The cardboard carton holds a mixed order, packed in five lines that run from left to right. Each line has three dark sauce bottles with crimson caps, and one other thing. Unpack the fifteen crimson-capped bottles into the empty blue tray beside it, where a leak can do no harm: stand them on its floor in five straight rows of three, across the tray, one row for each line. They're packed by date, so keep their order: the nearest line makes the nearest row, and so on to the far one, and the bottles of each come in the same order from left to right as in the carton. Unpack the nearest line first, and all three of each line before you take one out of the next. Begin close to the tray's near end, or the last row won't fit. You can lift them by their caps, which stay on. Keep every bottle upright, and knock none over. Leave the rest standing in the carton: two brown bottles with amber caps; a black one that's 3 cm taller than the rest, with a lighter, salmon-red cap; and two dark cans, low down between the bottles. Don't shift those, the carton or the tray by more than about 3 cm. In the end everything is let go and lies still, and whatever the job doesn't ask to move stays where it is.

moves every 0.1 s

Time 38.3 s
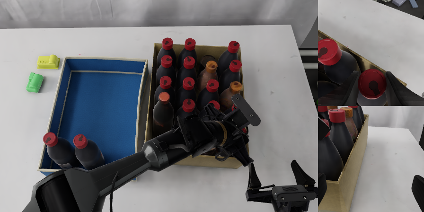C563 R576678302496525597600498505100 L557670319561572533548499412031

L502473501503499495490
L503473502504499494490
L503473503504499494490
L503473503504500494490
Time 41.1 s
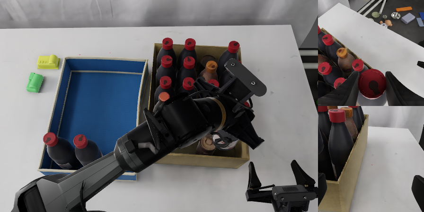C563 R576678302496525597600499505100 L546632318560567544560499420031

L453495502498493503490
L454500503499493503490
L456501504500493502490
L457501505500493500490
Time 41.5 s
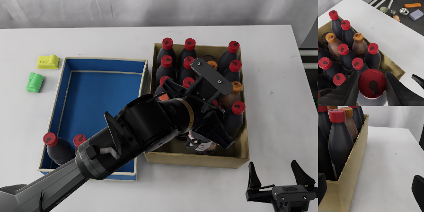C563 R576678302496525597600499505100 L531631317555569547565499424031

L457500505500493500490
L457501505501493500490
L458501504501494500490
L458502504500494501490
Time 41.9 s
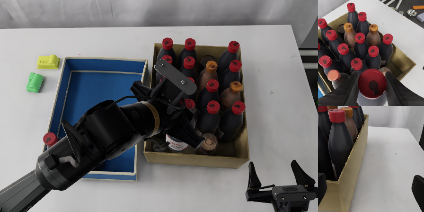C563 R576678302496525597600499505100 L516631317552568551571499429031

L458502504500494501490
L458503503500494501490
L458504502500494501490
L459506502499494501490
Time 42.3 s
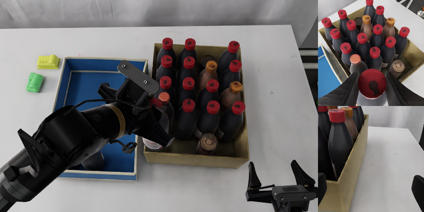C563 R576678302496525597600499505100 L501631318548568556576500435031

L460507502499494501490
L461512501499494501490
L462516501499495501490
L466524500499495501490
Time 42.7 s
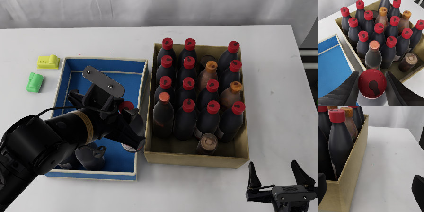C563 R576678302496525597600499505100 L487633317544568559581500441031

L470529499499495501490
L475534499499494501490
L478537499499494501490
L483539499499493500490
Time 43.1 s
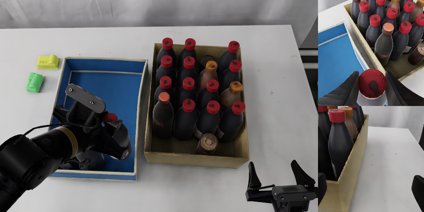C563 R576678302496525597600499505100 L479644315540569561584499446031

L485540499499493500490
L489541499500493500490
L493541499500494500490
L497529500500496500490
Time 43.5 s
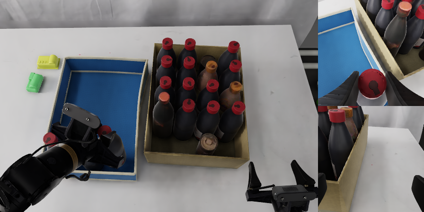C563 R576678302496525597600499505100 L474657314535569564588499453031

L499525501
L500523501500498501490
L501523500
L500521500
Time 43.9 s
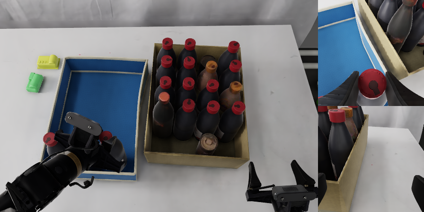C563 R576678302496525597600499505100 L474664313534568565589499455031

L500519501
L500517502
L501516502
L501516502
